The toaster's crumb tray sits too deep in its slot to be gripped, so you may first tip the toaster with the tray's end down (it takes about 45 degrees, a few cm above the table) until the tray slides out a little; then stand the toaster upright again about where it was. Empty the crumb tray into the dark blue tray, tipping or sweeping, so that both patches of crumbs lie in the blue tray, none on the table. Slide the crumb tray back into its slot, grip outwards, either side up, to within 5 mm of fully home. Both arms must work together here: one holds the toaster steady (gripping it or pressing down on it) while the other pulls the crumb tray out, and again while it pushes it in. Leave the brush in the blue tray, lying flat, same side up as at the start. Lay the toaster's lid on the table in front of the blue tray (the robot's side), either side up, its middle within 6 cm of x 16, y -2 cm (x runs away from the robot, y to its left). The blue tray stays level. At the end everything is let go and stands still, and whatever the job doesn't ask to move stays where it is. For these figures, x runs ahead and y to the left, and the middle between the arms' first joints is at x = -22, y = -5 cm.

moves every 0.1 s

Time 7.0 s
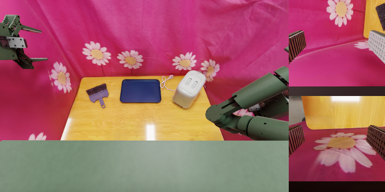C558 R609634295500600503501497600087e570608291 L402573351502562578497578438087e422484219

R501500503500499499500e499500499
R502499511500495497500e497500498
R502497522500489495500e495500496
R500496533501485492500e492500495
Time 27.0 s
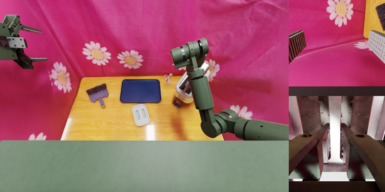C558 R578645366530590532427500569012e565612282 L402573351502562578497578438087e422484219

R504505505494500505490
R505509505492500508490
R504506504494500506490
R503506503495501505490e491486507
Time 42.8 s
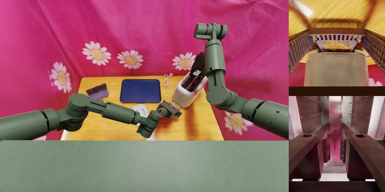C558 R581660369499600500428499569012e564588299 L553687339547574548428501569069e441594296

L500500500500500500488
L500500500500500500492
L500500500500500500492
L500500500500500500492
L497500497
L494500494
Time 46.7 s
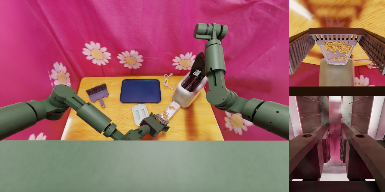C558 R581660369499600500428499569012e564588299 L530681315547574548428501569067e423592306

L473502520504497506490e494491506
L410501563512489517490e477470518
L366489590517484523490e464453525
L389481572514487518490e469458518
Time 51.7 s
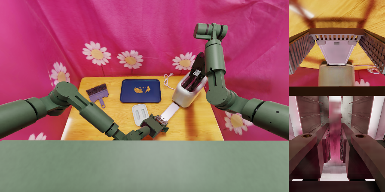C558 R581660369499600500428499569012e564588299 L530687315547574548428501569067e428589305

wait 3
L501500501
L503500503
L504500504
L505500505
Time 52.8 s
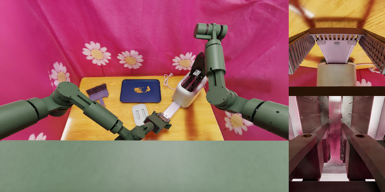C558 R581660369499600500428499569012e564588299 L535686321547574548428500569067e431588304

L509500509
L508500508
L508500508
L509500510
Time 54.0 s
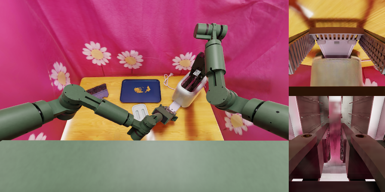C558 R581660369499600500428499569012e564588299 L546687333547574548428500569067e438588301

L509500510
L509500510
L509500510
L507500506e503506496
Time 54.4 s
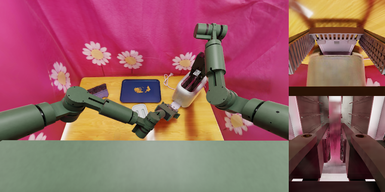C558 R581660369499600500428499569012e564588299 L550687337547574548428500569067e441588298

L507500506e503507496
L509501508
L509500509
L509500510
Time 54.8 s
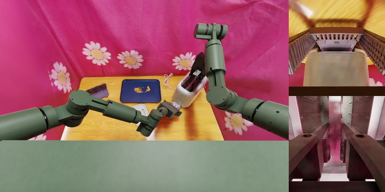C558 R581660369499600500428499569012e564588299 L554687341547574548428500569067e444590296

L510500510
L508500508
L504500503500500499514
L501500500500500500512
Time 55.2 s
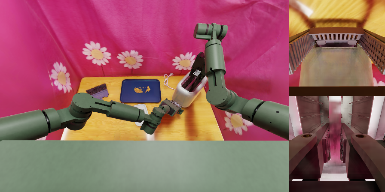C558 R581660369499600500428499569012e564588299 L556687343547574548428501570070e447590294

L500500500500500500511
L501500500500500500505
hold
hold
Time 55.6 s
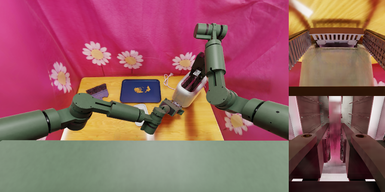C558 R581660369499600500428499569012e564588299 L556687343547574548428500570076e447590294

hold
L496499496
L492498491
L490499491
L490499492e488505507
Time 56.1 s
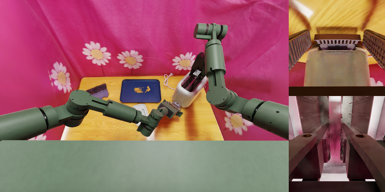C558 R581660369499600500428499569012e564588299 L553686339547574548428500569076e443590296

L491499492e488506505
L492500491
L493500492500499500482
L493500493501499500482
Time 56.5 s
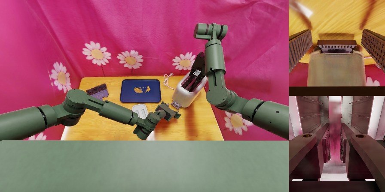C558 R581660369499600500428499569012e564588299 L549686336546574549428500569064e440591298

L496500496500500500472
L499500500500500500489
L500500501500500500495
hold
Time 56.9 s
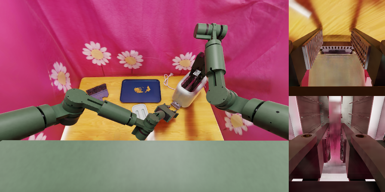C558 R581660369499600500428499569012e564588299 L549686335547574548428500569044e439591299

hold
hold
L504500504
L508500508
L509500509
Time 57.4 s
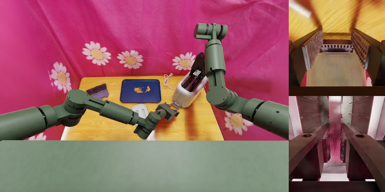C558 R581660369499600500428499569012e564588299 L551686338546574548428500569044e441591298

L508500508
L508500508
L509500509
L509500509
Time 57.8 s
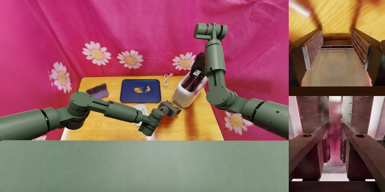C558 R581660369499600500428499569012e564588299 L555686342546574548428500569044e444591295

L507500507
L505500504
L503500502
hold
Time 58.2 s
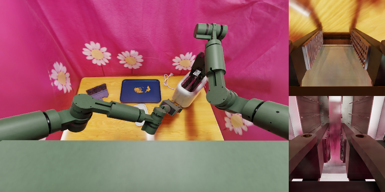C558 R581660369499600500428499569012e564588299 L556686343546574548428500569044e447591293

hold
R500500500500500500517 L498500497
R500499500500500500517 L495499494
R500493500500500500515 L495496496
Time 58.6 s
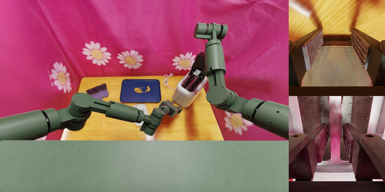C558 R581659369499600500428499569025e564587299 L555685342546574548428500569044e445591295

R500488500500500500505 L496493497
R500487501 L497492497
R500487500 L497492498
R500491500 L498494499
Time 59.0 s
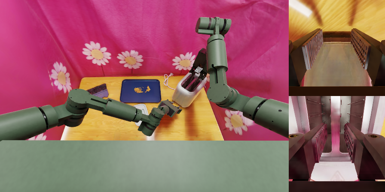C558 R581654369499600501428499569027e563585300 L554682340546574548428500569044e443589297

R500491500 L498493499
R500487500 L498491498
R500486501 L498490499
R500486500 L498490499
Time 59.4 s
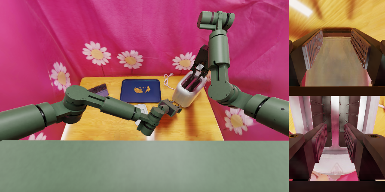C558 R581649369499600500428499569027e563583301 L553678340546574548428500569044e442586299

R500487500 L499489499
R501489500 L499491499
R501494500 L499496500
hold
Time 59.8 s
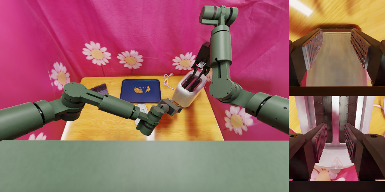C558 R581645369499600501428499569027e563581302 L553675339546574548428500569044e441584300

hold
hold
L485502509501494504500e504493500
L447504529505481511500e513477498
L420494545510473515500e518467496
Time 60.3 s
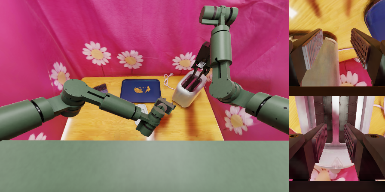C558 R581645369499600501428499569027e563581302 L536677348527576560416488553044e444579300

L435485538511479511500e515474496
L475490517506492504500e506490498
L497498503
hold
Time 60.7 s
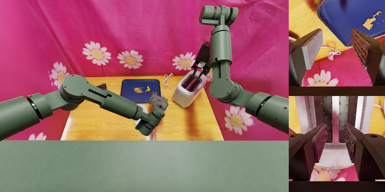C558 R581645369499600501428499569027e563581302 L525673355513572568411479540044e447574299

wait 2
L496501502500498500500e500500500
L487502510500493500500e500501499
L474504520500487499500e500502499
L461506528500481497500e499503500
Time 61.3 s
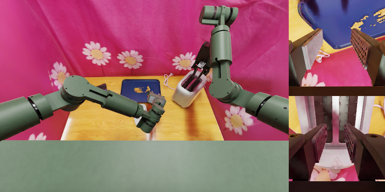C558 R581645369499600501428499569027e563581302 L516675362504572569405480526044e448574298

L449505533501475497500e500504499
L438504534501470496500e501505498
L430504532502466494500e500505498
L422501529504462494500e501507497
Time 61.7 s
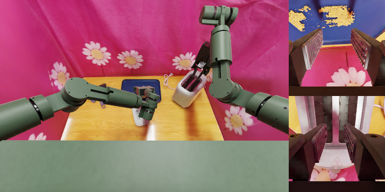C558 R581645369499600501428499569027e563581302 L487676377475571566404488476044e447576298

L419500521505459492500e501508497
L419499512506457491500e501507497
L421497503508456490500e501507497
L427498493509456489500e500506498
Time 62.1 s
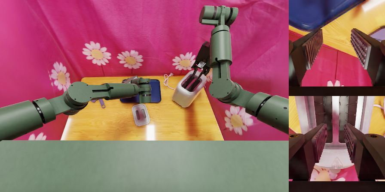C558 R581645369499600501428499569027e563581302 L451676381447571545440506420044e448580297

L433495489510456489500e501508497
L442496484512455489500e501509497
L453497480512457489500e500509497
L464499477511459488500e501508497
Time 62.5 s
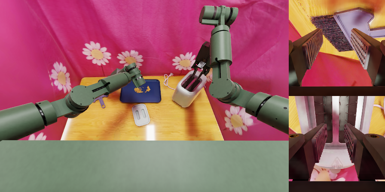C558 R581645369499600501428499569027e563581302 L426674374438577517507527404044e448583295

L474501476511460487500e501508496
L483499481512463488500e501508495
L490499485511467489500e502508495
L496500487510471489500e501506496
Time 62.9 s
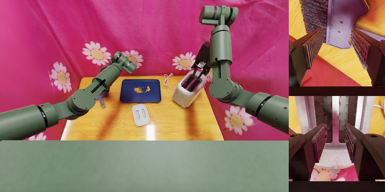C558 R581645369499600501428499569027e563581302 L419674365450587499561535429044e448585294

L500498491509474490500e502505496
L503499493507479491500e500504499
L503498497506484493500e500503498
L503498498504488495500e500502499
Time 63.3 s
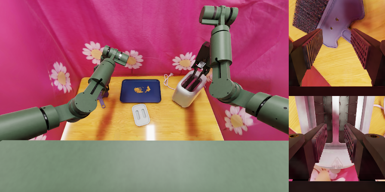C558 R581645369499600501428499569027e563581302 L420673362462593495583531454044e449587293

L502499499502493497500e499501500
Le500501500
hold
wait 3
L498501500501498500500e500502499
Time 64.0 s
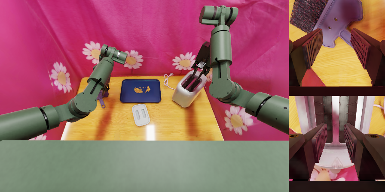C558 R581645369499600501428499569027e563581302 L420673362464593495586531459044e448588293

L493503498503493500500e499508497
L488505495505487500500e498515494
L485507493507483499500e496521491
L484507492510480498500e495527487
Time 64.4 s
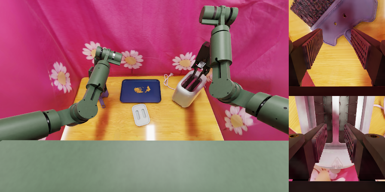C558 R581645369499600501428499569027e563581302 L415675360467594496593532482044e447595289

L487507492512478497500e494530484
L492506493513477496500e493530482
L497504493513478495500e492531480
L503502493514481494500e492530477
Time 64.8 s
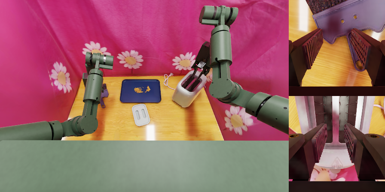C558 R581645369499600501428499569027e563581302 L413676358474596506595524521044e444608281

L509500494514484492500e493529474
L514498492512487491500e493525475
L516496492510489492500e493521477
L516496492508492492500e494517480
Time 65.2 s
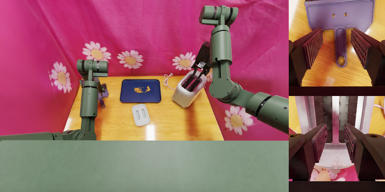C558 R581645369499600501428499569027e563581302 L419675354485597519590506543044e441618271

L514497494506495494500e496512484
L509499496503497497500e498507490
L503500498e499503496
hold
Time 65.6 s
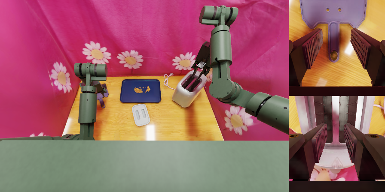C558 R581645369499600501428499569027e563581302 L422674353488597522589500546044e440621267

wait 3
L499506499
L498511498
L498509498
L498509500
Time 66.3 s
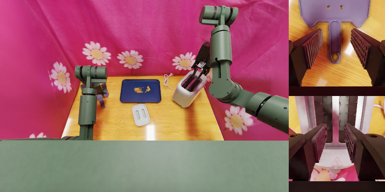C558 R581645369499600501428499569027e563581302 L422678353488597522589500546044e439623266

L498512501
L497514500
L497514500
L498511500e504500496
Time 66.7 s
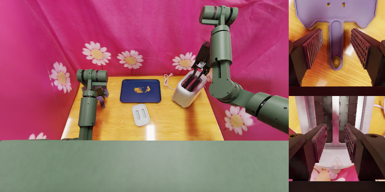C558 R581645369499600501428499569027e563581302 L420683353488597522589500546044e438624265

L499510500e505499497
L500511501
L499510502
L499505501500500500489
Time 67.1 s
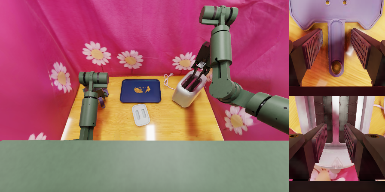C558 R581645369499600501428499569027e563581302 L420687354488597522589500546043e439624264

L499501500500500500489
L500500500500500500492
hold
hold
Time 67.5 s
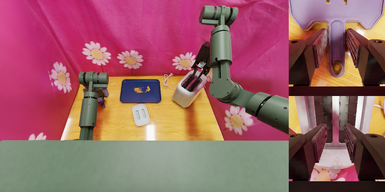C558 R581645369499600501428499569027e563581302 L420688354488597522589500546030e439624264

hold
L500500500500500500486
L500500500500500500486
L500500500500500500489
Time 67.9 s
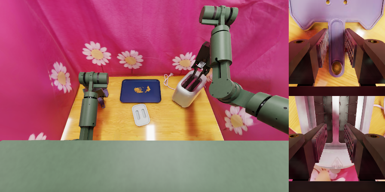C558 R581645369499600501428499569027e563581302 L420688354488597522589500546024e439624264

L500500500500500500492
L500500500500500500492
L500500500500500500492
L503494500
L505489500
L506488501
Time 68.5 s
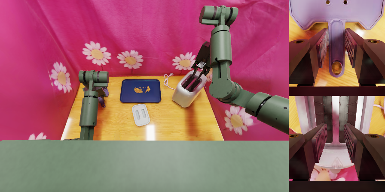C558 R581645369499600501428499569027e563581302 L421685354488597522589501546024e440623264

L504492500
L503492500
L505489500
L506487501
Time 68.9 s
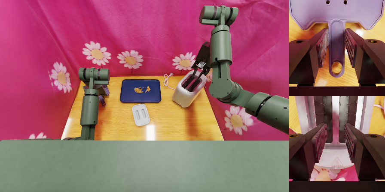C558 R581645369499600501428499569027e563581302 L423680353488597522589501546024e441622265

L504492501
L501498501
hold
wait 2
L502500501500502500490e500499501
